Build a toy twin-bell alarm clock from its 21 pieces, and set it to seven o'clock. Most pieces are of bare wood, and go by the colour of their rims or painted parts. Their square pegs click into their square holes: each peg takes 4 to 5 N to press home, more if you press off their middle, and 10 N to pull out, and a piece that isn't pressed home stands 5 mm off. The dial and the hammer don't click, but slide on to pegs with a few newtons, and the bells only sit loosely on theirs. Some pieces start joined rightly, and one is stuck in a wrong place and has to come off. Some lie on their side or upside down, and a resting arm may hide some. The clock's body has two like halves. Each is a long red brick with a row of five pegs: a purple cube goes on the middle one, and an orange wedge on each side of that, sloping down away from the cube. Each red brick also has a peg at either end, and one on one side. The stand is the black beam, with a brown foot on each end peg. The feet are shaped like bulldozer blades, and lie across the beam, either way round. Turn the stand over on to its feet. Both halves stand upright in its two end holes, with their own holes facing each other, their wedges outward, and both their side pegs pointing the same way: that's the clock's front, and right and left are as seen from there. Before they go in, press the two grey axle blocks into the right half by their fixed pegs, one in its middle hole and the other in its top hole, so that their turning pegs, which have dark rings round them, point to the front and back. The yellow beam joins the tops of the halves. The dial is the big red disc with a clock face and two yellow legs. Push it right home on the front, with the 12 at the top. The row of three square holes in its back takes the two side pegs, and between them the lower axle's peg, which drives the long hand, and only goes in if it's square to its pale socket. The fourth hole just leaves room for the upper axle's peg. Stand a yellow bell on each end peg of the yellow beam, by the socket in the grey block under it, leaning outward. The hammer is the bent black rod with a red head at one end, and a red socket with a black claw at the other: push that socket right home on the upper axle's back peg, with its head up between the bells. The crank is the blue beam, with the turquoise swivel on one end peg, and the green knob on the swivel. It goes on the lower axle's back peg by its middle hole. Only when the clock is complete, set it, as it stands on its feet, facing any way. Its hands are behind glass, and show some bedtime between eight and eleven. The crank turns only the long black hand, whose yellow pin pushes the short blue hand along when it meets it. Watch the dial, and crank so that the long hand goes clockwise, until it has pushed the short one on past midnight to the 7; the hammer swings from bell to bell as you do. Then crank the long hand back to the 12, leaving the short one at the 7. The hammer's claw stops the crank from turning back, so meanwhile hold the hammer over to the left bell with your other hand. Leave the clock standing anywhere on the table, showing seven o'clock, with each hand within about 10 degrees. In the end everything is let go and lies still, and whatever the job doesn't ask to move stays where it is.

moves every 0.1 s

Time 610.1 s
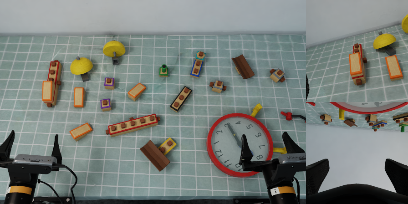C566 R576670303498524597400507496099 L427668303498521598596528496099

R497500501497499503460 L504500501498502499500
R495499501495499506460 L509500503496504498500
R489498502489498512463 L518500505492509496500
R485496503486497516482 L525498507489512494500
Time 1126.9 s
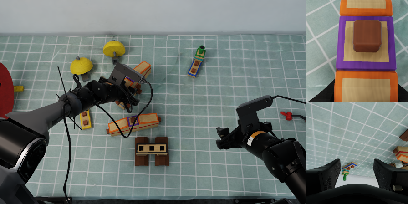C566 R556678311480582553406499465058 L485701353537580548581499441031

L500492505
L500491506503500499490
L500491506503500499490
L500491506503500499490
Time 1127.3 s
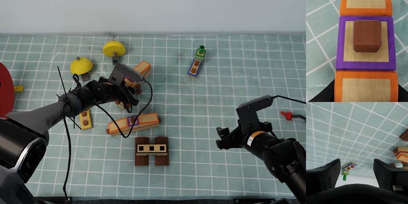C566 R556678311480582553406499465058 L485701353537580548580499441031

L500492505
L500492505
L500492505
L500492505
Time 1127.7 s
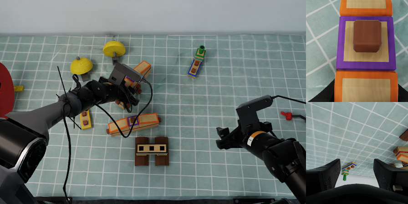C566 R556678311480582553406499465058 L485701353537579548580499441031

L500492505
L500492505
L500492505
L500492505
L500492505
L500492505
L500492505
L500492505
L500492505
L500492505
L500492505
L500493505
L500493505
L500493504
L500494504
L500494505
L500494504
L500494504
L500494504
L500494504
L500494504
L500495504
L500495504
L500495504
L500495504
L500495504
L500495504
L500495503
L500496503
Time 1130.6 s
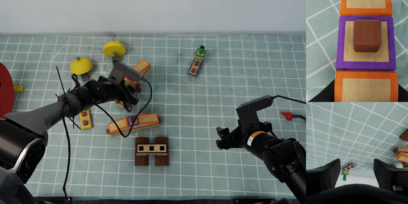C566 R556678311480582553406499465058 L485700354537579549581499441031

L501496503
L501497502
L501497502
L501498502
L501498502
L501498502
L501498502
L502497500
L502497498
L502497499
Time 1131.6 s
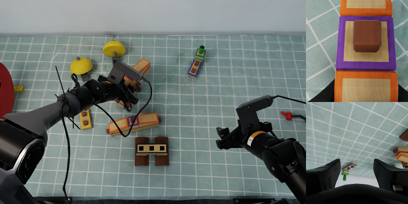C566 R556678311480582553406499465058 L485699354537578550581499441031

L502498499
L502500498
L502500498
L502500498
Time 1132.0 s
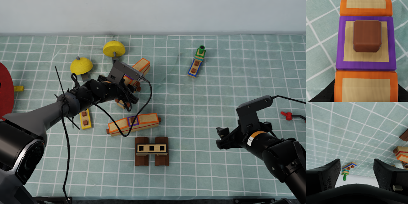C566 R556678311480582553406499465058 L485699354537578550581499441031

L501500498
hold
L501501499
L502501498
L502501498
L502501498
L501501498
L501501498
L502501498
L502501498
L502501498
L501501498
L501501498
L501501498
L502501498
L502501498
L502501498
L501501498
L501501498
L502501498
L502501498
L502501498
L501501498
L501501498
L501501498
L501501498
L501501498
L502502497
L503503495
L503504495
L502504495
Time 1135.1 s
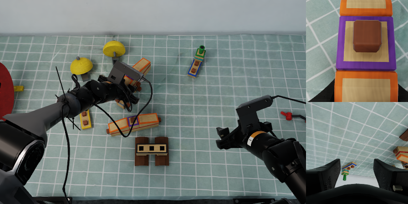C566 R556678311480582553406499465058 L485699354537578551581500442031

L501503496
L501503496
L501503496
L501503496
L501503496
L501503496
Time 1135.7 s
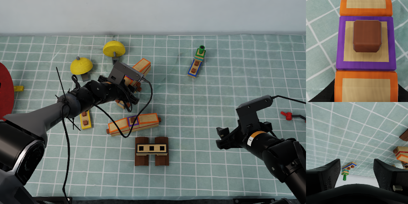C566 R556678311480582553406499465058 L485699354537578551581500441031

L501502497
L501501498
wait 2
L499501499
L498501500
L498502500
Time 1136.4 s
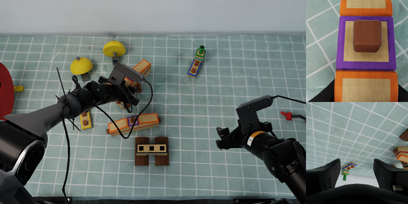C566 R556678311480582553406499465058 L485700353537578550581500441031

L499502500
L499503500
L499503500
L499504500
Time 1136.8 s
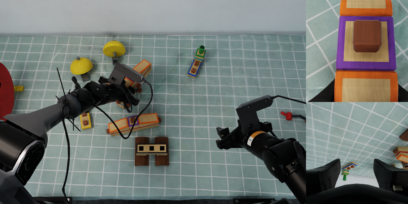C566 R556678311480582553406499465058 L486700353537578550581499441031

L499505500
L498507500
L498509499
L499509499
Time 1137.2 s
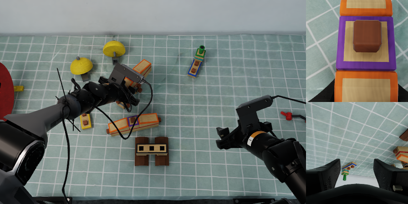C566 R556678311480582553406499465058 L486700354538577551580500441031

L499508499
L499508499
L499508499
L499508499
L498508499
L498508499
L499507498
L499507498
L499507498
L499507498
L499507498
L499507498
L499507498
L499507499
L499507499
L499506499
L499506499
L499506499
L499506499
L499506499
L499506499
L499506499
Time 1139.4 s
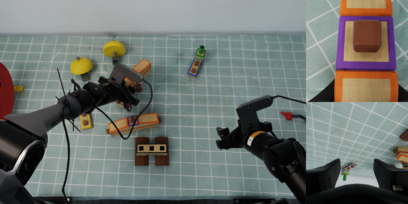C566 R556678311480582553406499465058 L485700354538577552581500441031

L500500499500500500490
L500495500
L499493500
L498491501499499500490
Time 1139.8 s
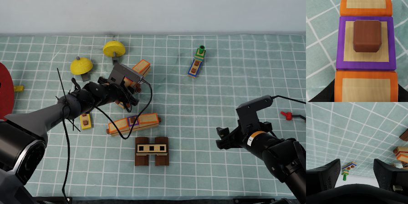C566 R556678311480582553406499465058 L485700353536578551581500442031

L499491502
L501491504
L502490505503500499490
L503490506504500499490
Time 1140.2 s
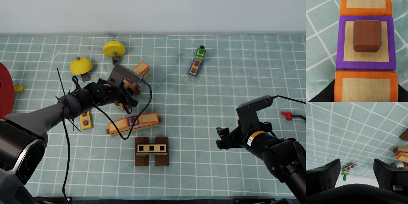C566 R556678311480582553406499465058 L484701352536580548581499442031

L503489506504500499490
L502489506504500499490
L502489506504500499490
L502489506504499499490
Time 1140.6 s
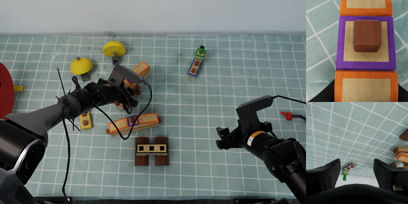C566 R556678311480582553406499465058 L484701352536580549581499441031

L502489506503499499490
L502489506503499499490
L502489505504500499490
L503489505504501499490
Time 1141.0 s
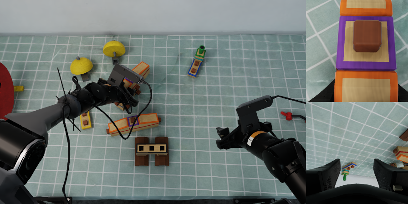C566 R556678311480582553406499465058 L484701353536580549581499442031

L502489505504501499490
L501489505503500499490
L501489505503499499490
L501489505503499499490
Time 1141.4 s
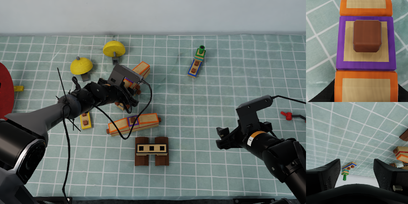C566 R556678311480582553406499465058 L485701353536579549581499442031

L501489505503500499490
L502489505503500499490
L502489505503500499490
L502489505503500499490
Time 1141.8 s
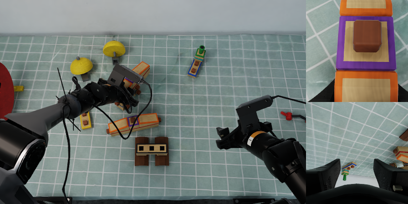C566 R556678311480582553406499465058 L484701353536579549582498442031

L502489505504500499490
L502489505504500499490
L502489505504500500490
L501489505503500500490
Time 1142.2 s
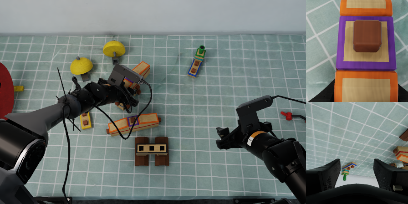C566 R556678311480582553406499465058 L484701353536579549582498442031

L501489505503500499490
L502489505504500499490
L502489505504500499490
L502489505503500499490
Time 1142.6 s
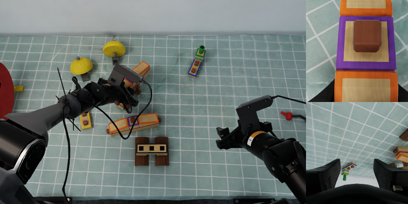C566 R556678311480582553406499465058 L485701353536579549581499442031

L501489504503500499490
L501490504503500499490
L502489504503500500490
L501489505503500499490
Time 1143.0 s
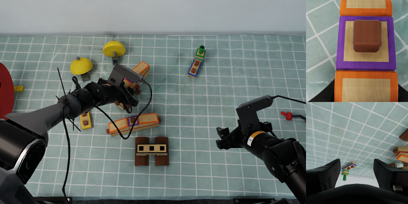C566 R556678311480582553406499465058 L484701353536580549582499442031

L502489505503500499490
L503489505504501499490
L502489505503500499490
L502489505503500499490
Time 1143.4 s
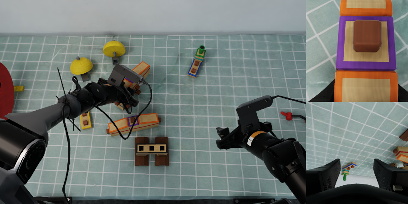C566 R556678311480582553406499465058 L484701353536579549581499442031

L502489505503499499490
L502489505503500499490
L502489505504500499490
L503489504504501499490
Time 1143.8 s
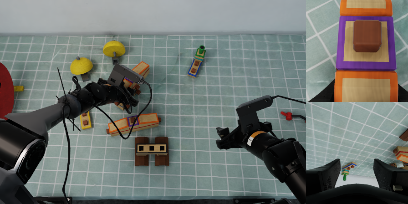C566 R556678311480582553406499465058 L484701353536579549582499442031

L502489505504501499490
L502489505503500499490
L501490504503499499490
L501490504503499499490
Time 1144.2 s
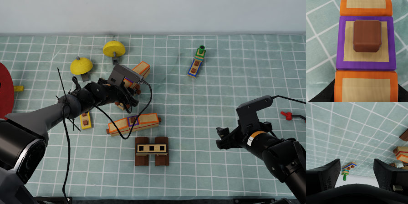C566 R556678311480582553406499465058 L485701353536579549581499442031

L501489504503500499490
L501489504503500499490
L501489504503500499490
L501489504503500499490
L501489504503500499490
L501485504503500499490
L501481504503500500490
L502480503504500499490
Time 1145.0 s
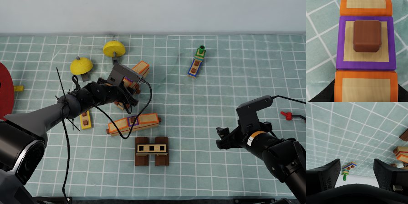C566 R556678311480582553406499465058 L484700353536579549582499443031

L503481503506500498490
L504485503506501498490
L503490502504500499490
L501494502503499500490
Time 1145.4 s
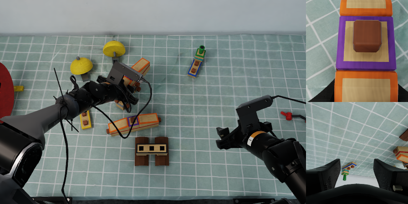C566 R556678311480582553406499465058 L485698354537577552582500442031

L501496501
L501496501
L501496500
L502496500
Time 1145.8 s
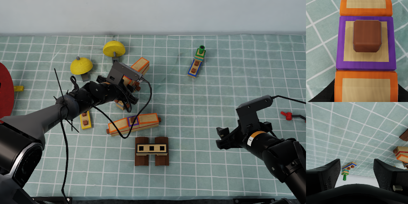C566 R556678311480582553406499465058 L484698354536577552582501443031

L502496500
L502495500
L501495500
L501496500
L502496500
L501496500
L501496500
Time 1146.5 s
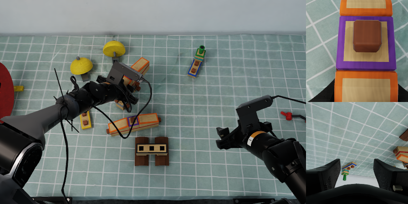C566 R556678311480582553406499465058 L484698354536577552582501443031

L501496500
L501495500
L501496500
L502496500
L502496500
L502496500
L501496500
L501496500
L501496500
L501496500
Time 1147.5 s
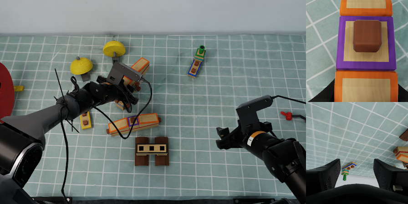C566 R556678311480582553406499465058 L484698354536577553582501443031

L501496500
L501496500
L501497500
hold
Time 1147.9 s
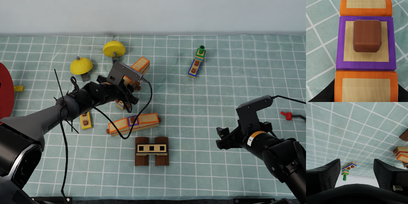C566 R556678311480582553406499465058 L485697354536576553582501443031

hold
hold
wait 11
L499503499499500500490
L498506499
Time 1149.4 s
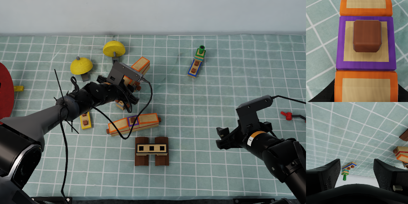C566 R556678311480582553406499465058 L485697354536576553582501443031

L498508498498501500490
L497510498497501500490
L498511497496500500490
L498510498496499500490
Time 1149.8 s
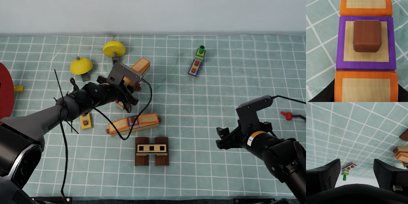C566 R556678311480582553406499465058 L485697353537576553582501442031

L498510497496500500490
L499509497497500500490
L499508498
L499508498
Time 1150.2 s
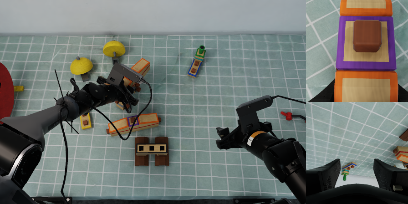C566 R556678311480582553406499465058 L485698353536577553582501442031

L499508498
L499508498
L499508498
L499508499
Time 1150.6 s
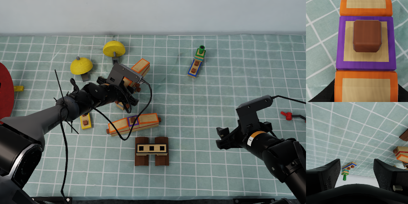C566 R556678311480582553406499465058 L485698353537577553582501442031

L499507499
L499507499
L499507499
L499507499
L499507499
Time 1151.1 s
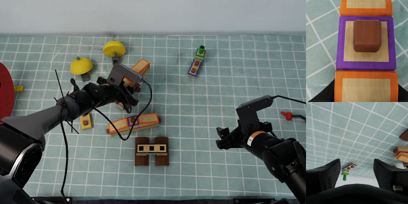C566 R556678311480582553406499465058 L484699353536577552582501442031

L499506499
L500504499
hold
hold
hold
